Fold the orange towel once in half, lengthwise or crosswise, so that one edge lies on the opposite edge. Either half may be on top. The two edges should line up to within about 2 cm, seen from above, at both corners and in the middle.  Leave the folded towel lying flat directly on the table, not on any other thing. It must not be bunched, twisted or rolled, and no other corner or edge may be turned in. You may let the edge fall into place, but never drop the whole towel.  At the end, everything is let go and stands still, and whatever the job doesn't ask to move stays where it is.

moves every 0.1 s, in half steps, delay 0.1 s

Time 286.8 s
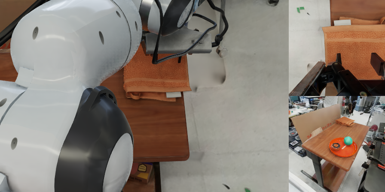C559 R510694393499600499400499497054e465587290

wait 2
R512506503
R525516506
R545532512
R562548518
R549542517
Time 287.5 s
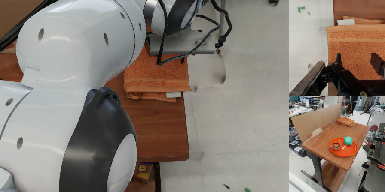C559 R513696393500600500400500498054e467589291

R545548519501500498495
R535546523501500498495
R528540523
R524538522
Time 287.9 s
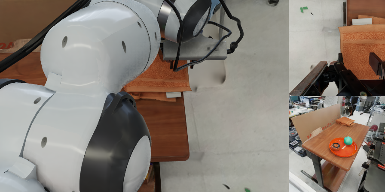C559 R520703395500600499400500498049e470595294

R520536520
R517532518
R514526516
R512522515
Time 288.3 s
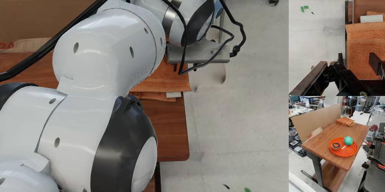C559 R523708396500600499400500498049e472600296

R510520514
R509520513
R507516512
R508514510
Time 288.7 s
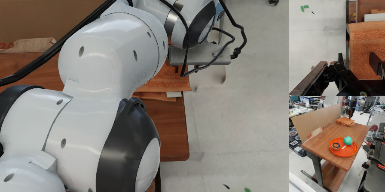C559 R524711397500600499400500498049e473603297

R506510509
R506508509
R505504508
R503502507503500499460
